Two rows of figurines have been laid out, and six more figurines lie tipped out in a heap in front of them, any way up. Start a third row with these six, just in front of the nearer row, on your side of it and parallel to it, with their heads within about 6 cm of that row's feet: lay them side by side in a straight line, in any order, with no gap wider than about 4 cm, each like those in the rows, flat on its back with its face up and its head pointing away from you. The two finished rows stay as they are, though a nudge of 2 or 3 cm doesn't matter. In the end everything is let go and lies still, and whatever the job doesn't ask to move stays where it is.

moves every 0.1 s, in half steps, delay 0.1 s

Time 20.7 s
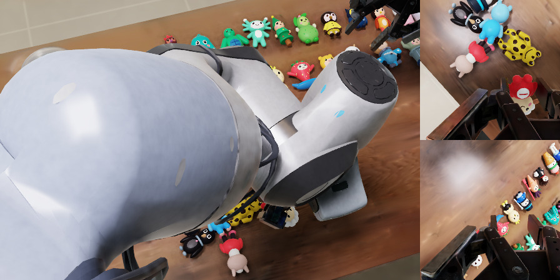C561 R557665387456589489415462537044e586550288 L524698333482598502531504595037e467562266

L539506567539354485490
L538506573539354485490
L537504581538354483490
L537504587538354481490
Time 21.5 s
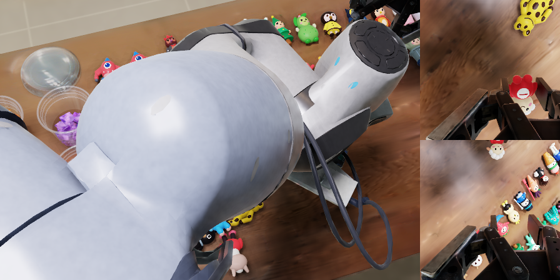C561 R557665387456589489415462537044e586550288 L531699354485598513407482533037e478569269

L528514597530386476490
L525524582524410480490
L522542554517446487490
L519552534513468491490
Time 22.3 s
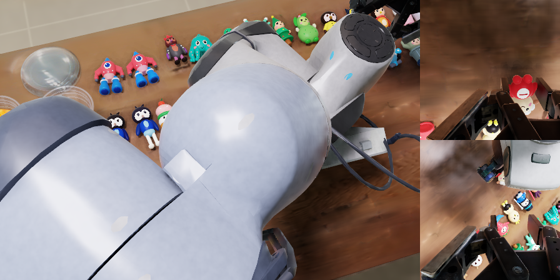C561 R557665387456589489415462537044e586550288 L533709368486598517405492468037e487580275

L515516509506494497490
L515514509506496495490
L515508509506496495490
L515502509506496495490
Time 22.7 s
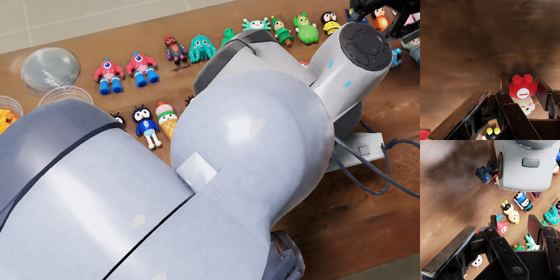C561 R557665387456589489415462537044e586550288 L533713368486597518406492468037e488582275

L513498509506494495490
L513496509506494495490
L513496509506494495490
L509496507504496496490
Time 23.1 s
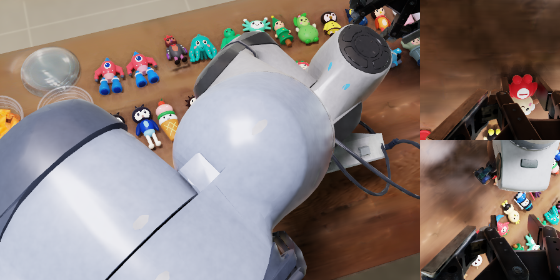C561 R557665387456589489415462537044e586550288 L533713369487597518406493467037e489583276

L506498504
hold
hold
hold
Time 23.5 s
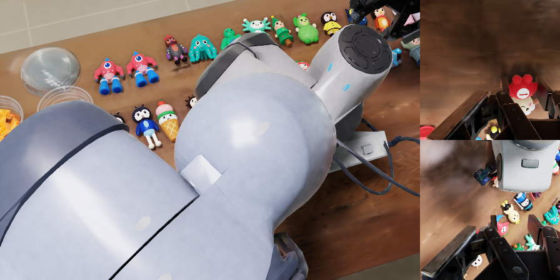C561 R557665387456589489415462537044e586550288 L535712369488597519406495466037e489583275

hold
hold
hold
hold
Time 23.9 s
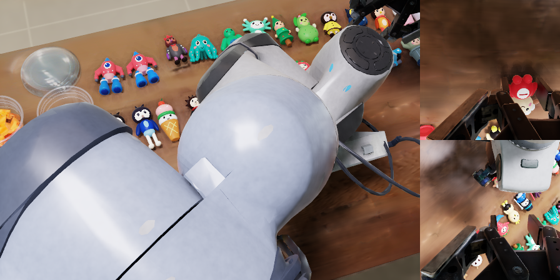C561 R557665387456589489415462537044e586550288 L534713370488597520406495466037e489583275

hold
L500504498
L500506498
L500506498500500500514
L500504498500500500512
L504482494500500500512
L507458491500500500507
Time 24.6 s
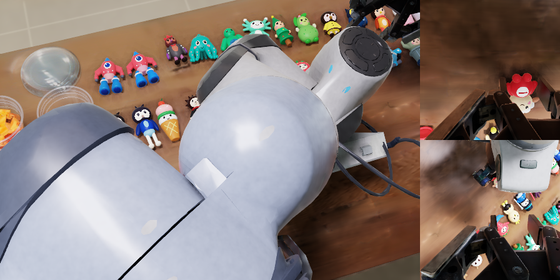C561 R557665387456589489415462537044e586550288 L534713370487597520406495466045e490583275

L504434480498508500517
L497414466494518502517
L471420437483550507517
L443434413475582510505
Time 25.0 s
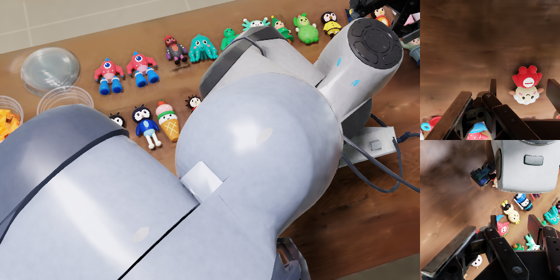C561 R557665387456589489415462537044e586550288 L537707370489597521405496470064e488580274

L421452389471610512500
L408462378467626509500
L406462376469632506500
L408460378474634500500
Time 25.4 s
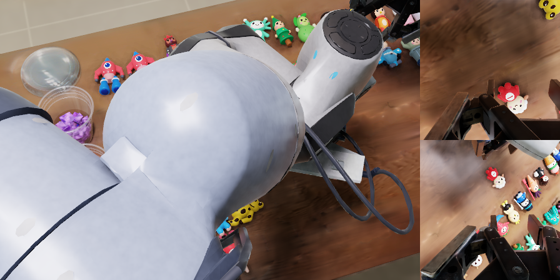C561 R557665387456589489415462537044e586550288 L530702358493599511403490521067e478571271

L421460391480620496500
L432462402484606495500
L448468422489582493500
L463472437493564493500
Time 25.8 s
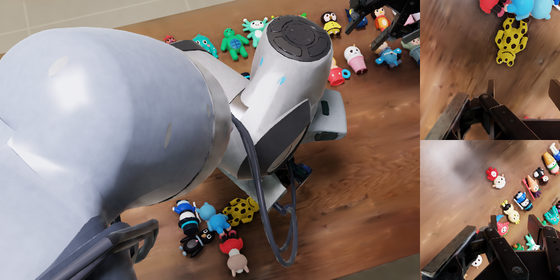C561 R557665387456589489415462537044e586550288 L519699345497600502431496572067e466562269

L476478456497540494500
L487482469498524496500
L492484477498514496500
L493484481500510496500
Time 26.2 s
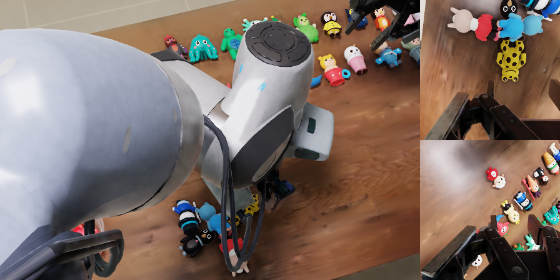C561 R557665387456589489415462537044e586550288 L516698340498600500446499584067e462560266

L493484485500508496500
L493484485500508498500
L493484487500506498500
L493486489
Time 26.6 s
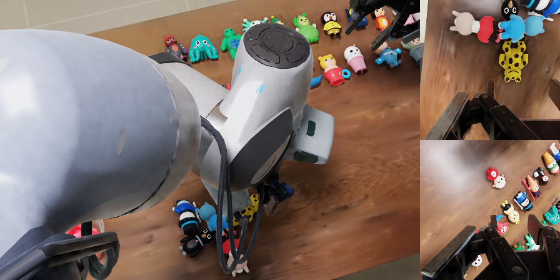C561 R557665387456589489415462537044e586550288 L516698339499600499448500585067e461559266

L495490494
L496496498
hold
L502504502
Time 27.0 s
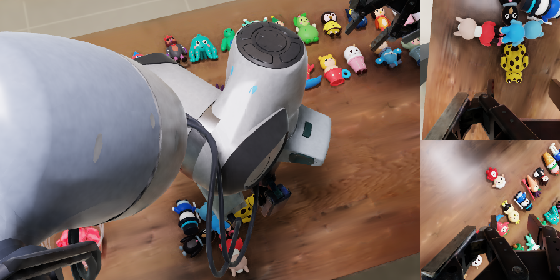C561 R557665387456589489415462537044e586550288 L515696338500600500449500586067e459558264

L502506504
L502506504
L502506504
L502506504
L502506504
L502506504
L502504504
L504504504
L504502504
L503500506
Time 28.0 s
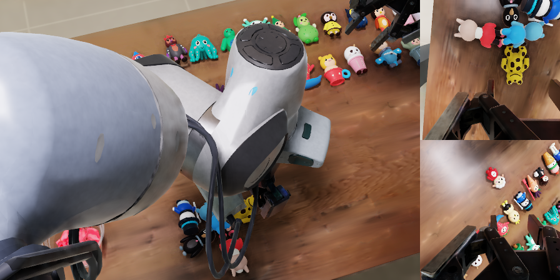C561 R557665387456589489415462537044e586550288 L515696337500600499449500586067e459558264

L503500506
L504498504
hold
hold
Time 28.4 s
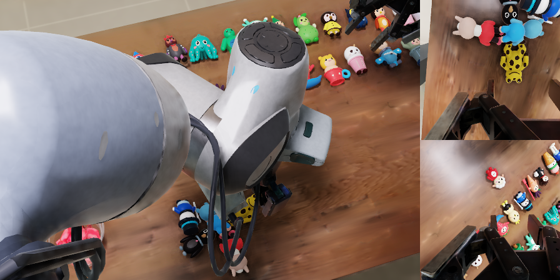C561 R557665387456589489415462537044e586550288 L516696338500600499449500586067e460558265

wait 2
L491518493
L485536491
L481550488
L479560488
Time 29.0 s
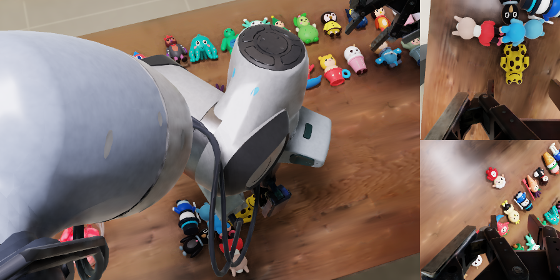C561 R557665387456589489415462537044e586550288 L515698338500600499449500586067e460559266

L481554490
L485546493
L488538497
L490532497
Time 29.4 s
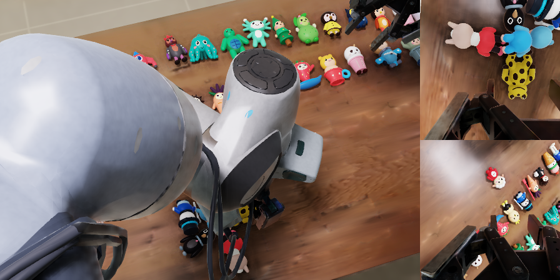C561 R557665387456589489415462537044e586550288 L514707337499600499449500586067e463562269

L492522497
L492518497
L492516497
L494512498
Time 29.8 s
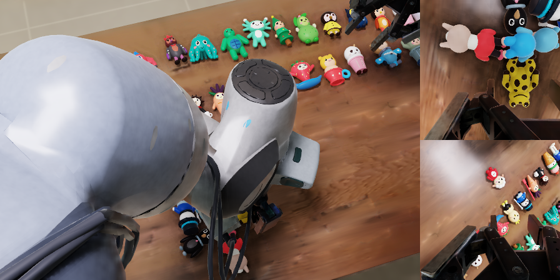C561 R557665387456589489415462537044e586550288 L514710337499600499449500586067e465563271

L494514498
L494514498
L494512498
L494510498
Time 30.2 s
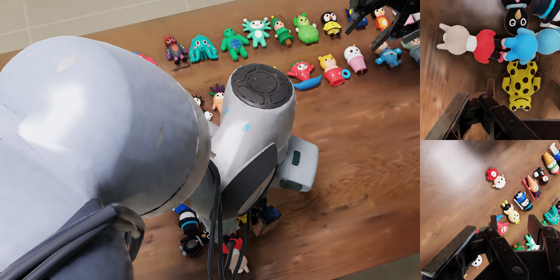C561 R557665387456589489415462537044e586550288 L513712337499600499449500586067e466564272

L494508500
L496506500
L496504500
L496502500
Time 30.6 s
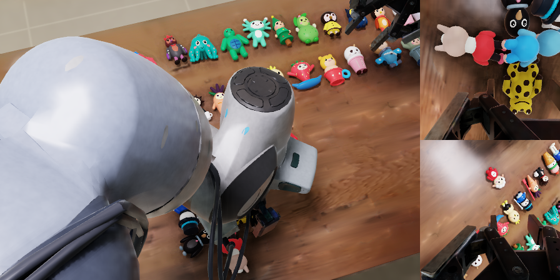C561 R557665387456589489415462537044e586550288 L513714337499600500449500586067e466564273

L496502500
L496502500
L496502498
L496500498
L496500496
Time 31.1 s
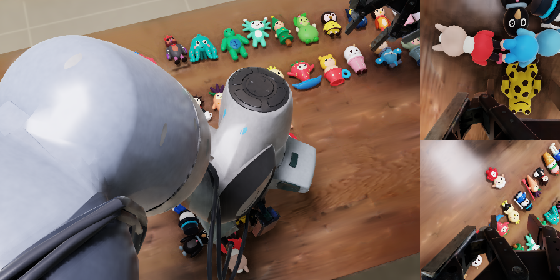C561 R557665387456589489415462537044e586550288 L513714337499600500449500586067e466565273

L496500496
L498500496
L498498496
hold
